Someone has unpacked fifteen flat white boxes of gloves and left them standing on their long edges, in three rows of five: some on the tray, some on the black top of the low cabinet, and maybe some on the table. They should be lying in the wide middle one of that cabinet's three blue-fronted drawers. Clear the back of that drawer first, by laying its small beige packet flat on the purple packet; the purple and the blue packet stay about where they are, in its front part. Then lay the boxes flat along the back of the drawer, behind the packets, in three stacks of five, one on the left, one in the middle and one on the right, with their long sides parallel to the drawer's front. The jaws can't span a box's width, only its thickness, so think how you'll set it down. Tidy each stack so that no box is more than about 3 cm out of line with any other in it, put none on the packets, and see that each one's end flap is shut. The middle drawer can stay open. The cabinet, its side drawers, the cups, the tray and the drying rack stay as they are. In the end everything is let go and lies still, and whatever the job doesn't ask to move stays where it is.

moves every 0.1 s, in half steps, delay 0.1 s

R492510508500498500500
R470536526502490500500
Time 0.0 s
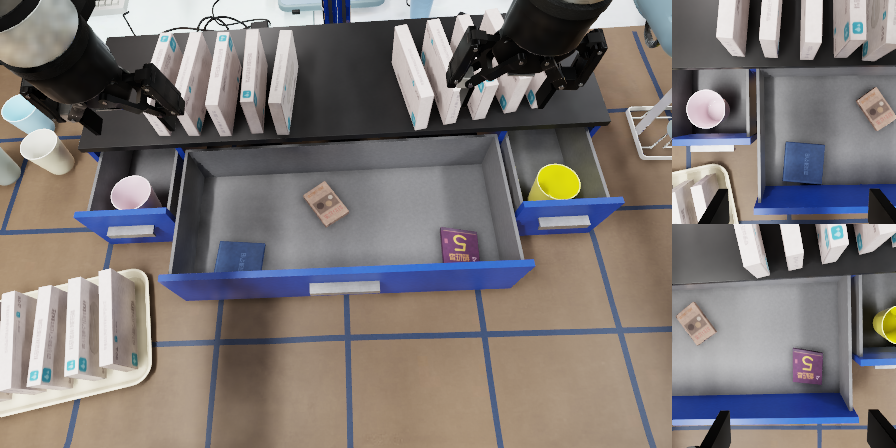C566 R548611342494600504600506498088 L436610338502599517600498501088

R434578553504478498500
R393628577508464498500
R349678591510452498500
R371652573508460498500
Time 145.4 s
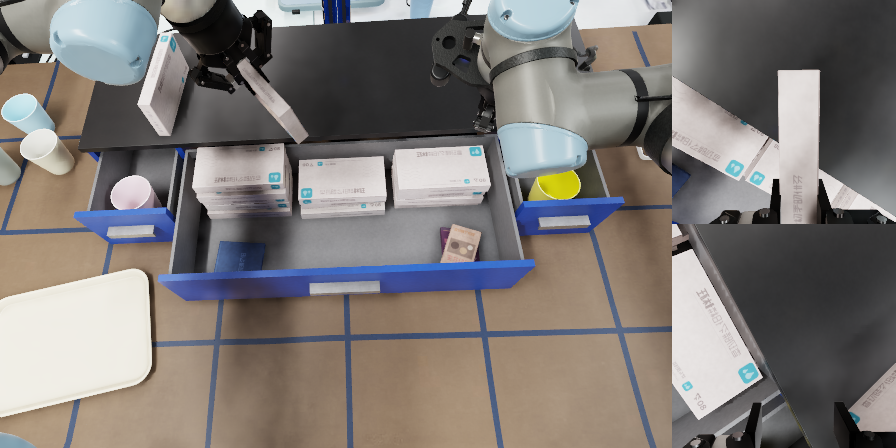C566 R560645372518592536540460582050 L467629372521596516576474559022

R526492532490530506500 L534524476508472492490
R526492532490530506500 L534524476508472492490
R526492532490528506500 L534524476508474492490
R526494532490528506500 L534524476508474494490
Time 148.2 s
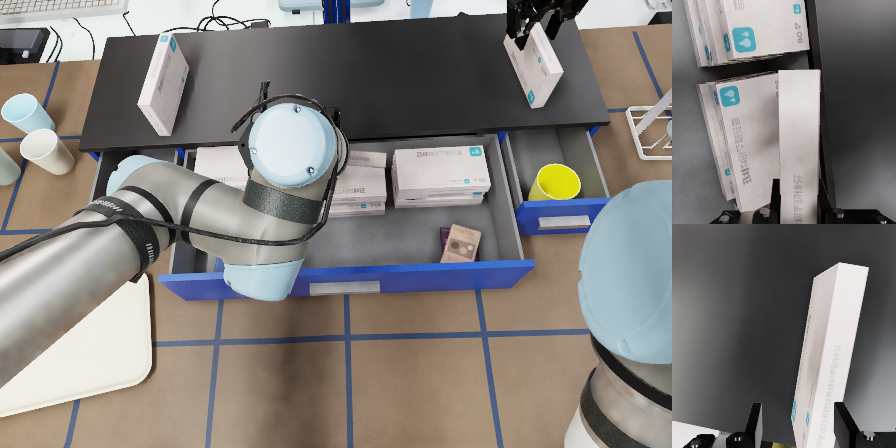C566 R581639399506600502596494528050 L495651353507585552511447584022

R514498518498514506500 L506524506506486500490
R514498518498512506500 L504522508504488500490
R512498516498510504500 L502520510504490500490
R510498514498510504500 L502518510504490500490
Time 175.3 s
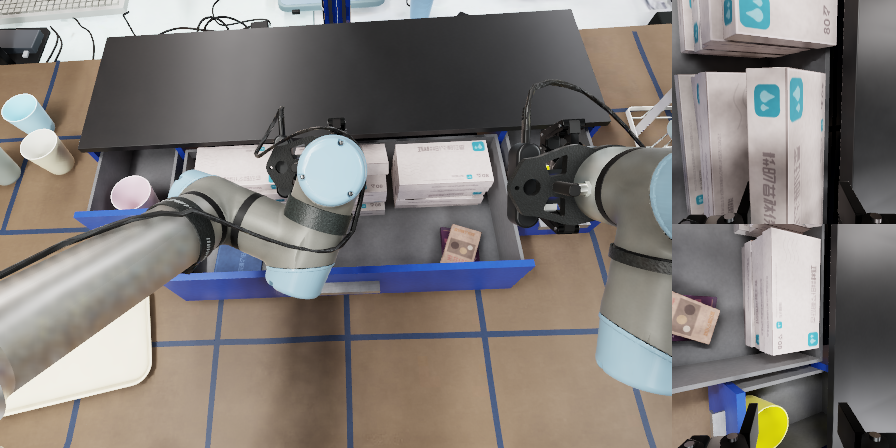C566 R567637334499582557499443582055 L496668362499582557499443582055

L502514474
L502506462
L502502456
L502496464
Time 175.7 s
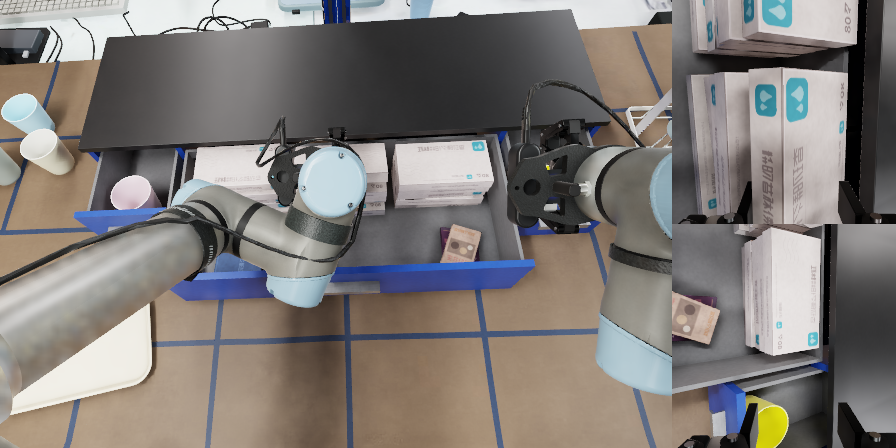C566 R567637334499582557499443582055 L496670359499582557499443582055

L502456446
L501416428
L501374422
L501346422
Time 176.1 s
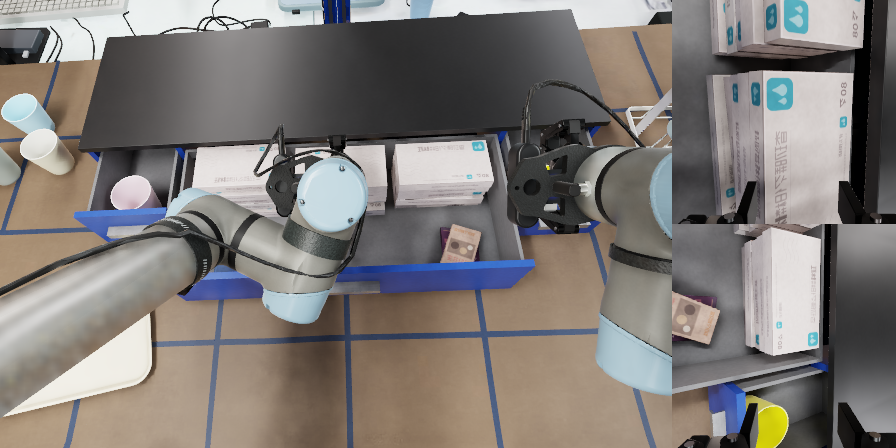C566 R567637334499582557499443582055 L496666353499582557499443582055

L501330426
L502366446
L502358448
L502398464
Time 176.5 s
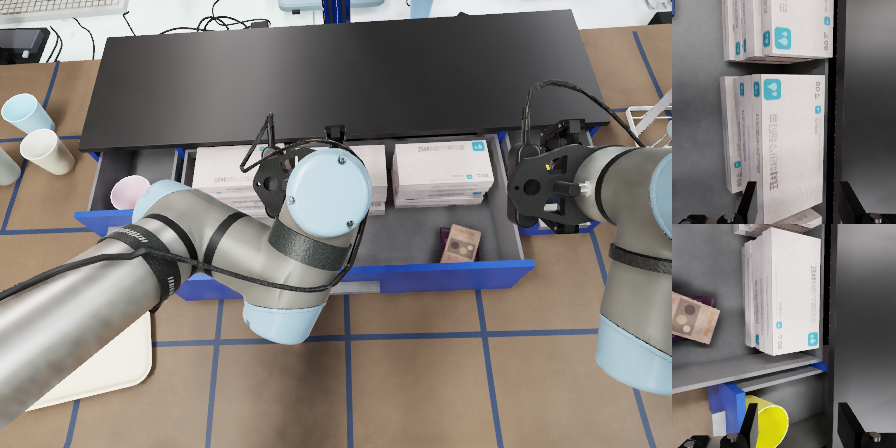C566 R567637334499582557499443582055 L496648345499582557499443582055

L502428474
L502456486
L502476492
L502486496
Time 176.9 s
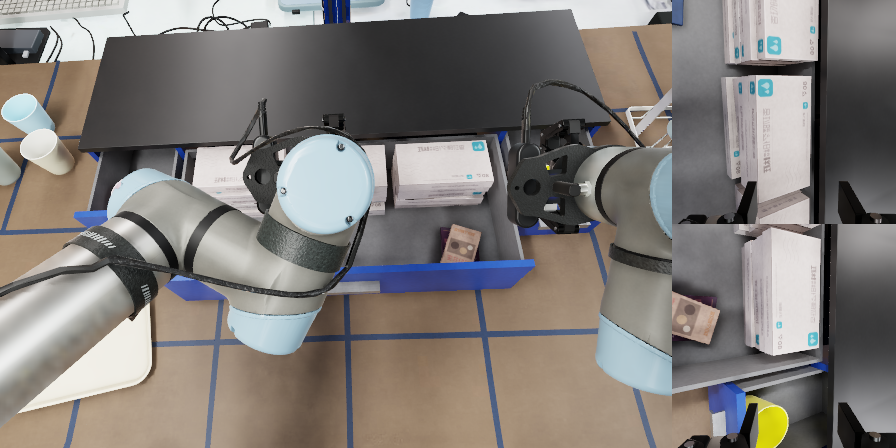C566 R567637334499582557499443582055 L497639341499582557499443582055

L500492498
hold
hold
L500504502
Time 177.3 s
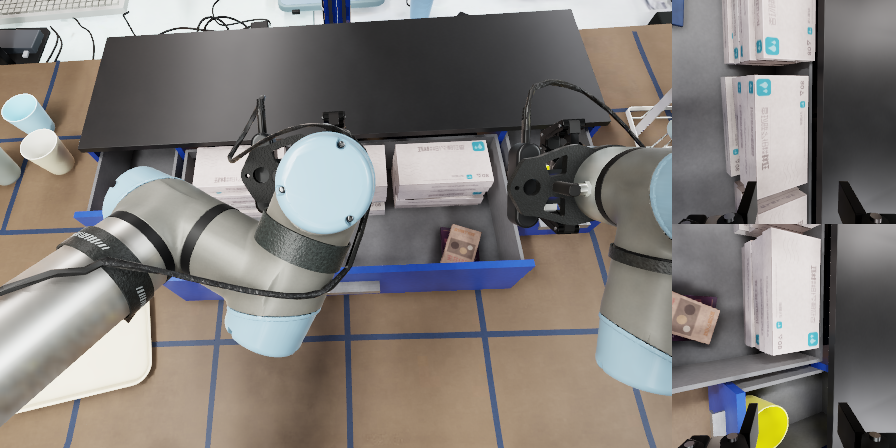C566 R567637334499582557499443582055 L497637341499582557499443582055

L500504502
L500504502
L500506502
L500506500
L500504500
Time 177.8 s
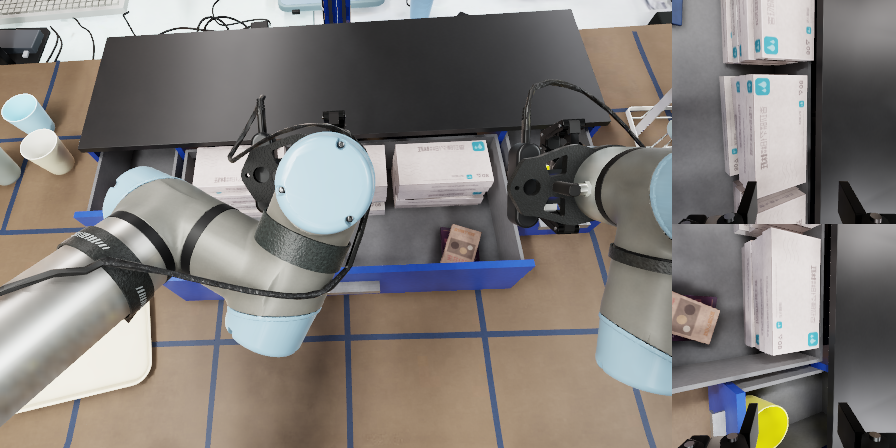C566 R567637334499582557499443582055 L497637341499582557499443582055

hold
hold
hold
hold
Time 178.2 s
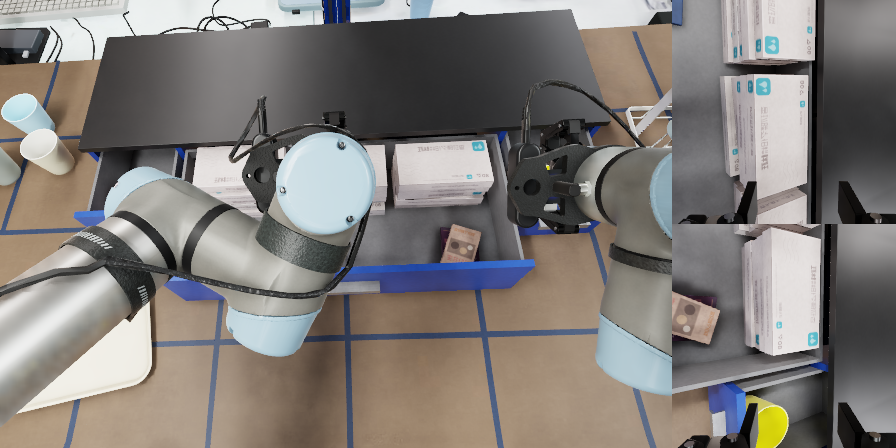C566 R567637334499582557499443582055 L497637341499582557499443582055

hold
hold
hold
hold
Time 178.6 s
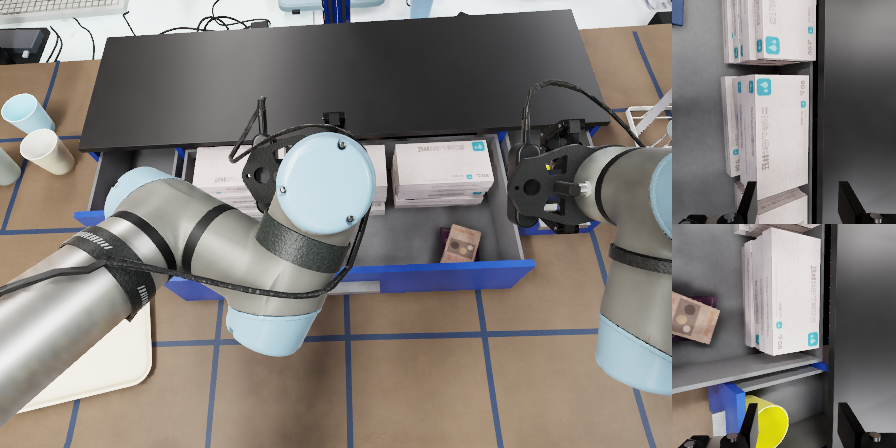C566 R567637334499582557499443582055 L497638341499582557499443582055

hold
hold
hold
hold
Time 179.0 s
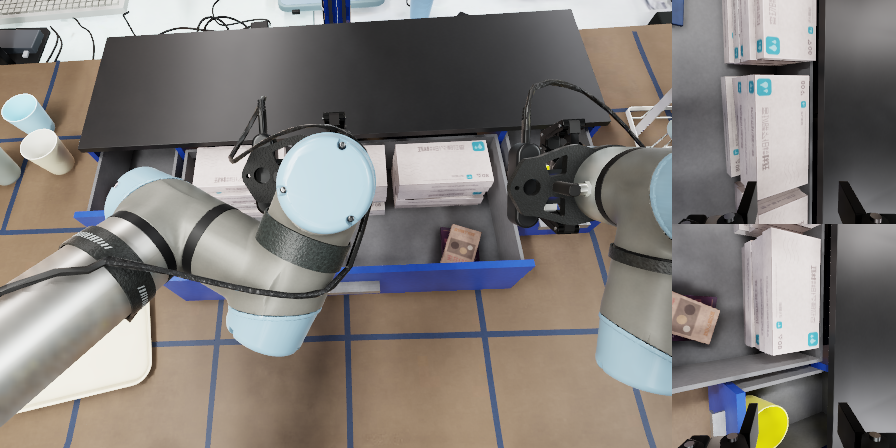C566 R567637334499582557499443582055 L497638341499582557499443582055

hold
hold
hold
hold
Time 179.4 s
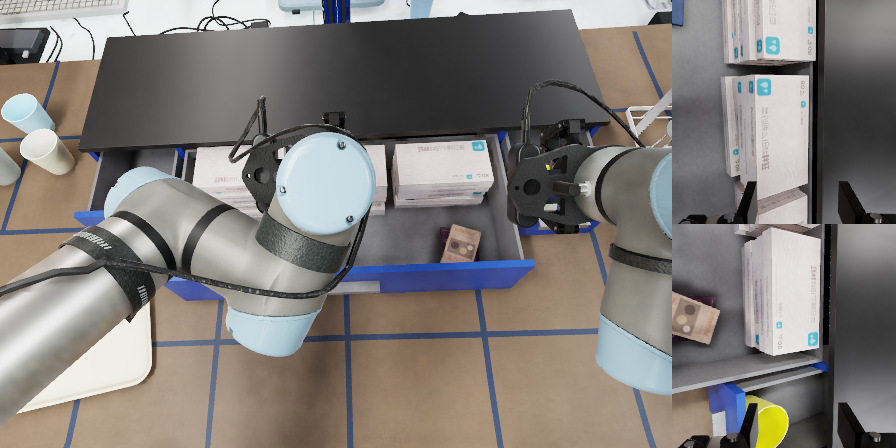C566 R567637334499582557499443582055 L497637341499582557499443582055

done
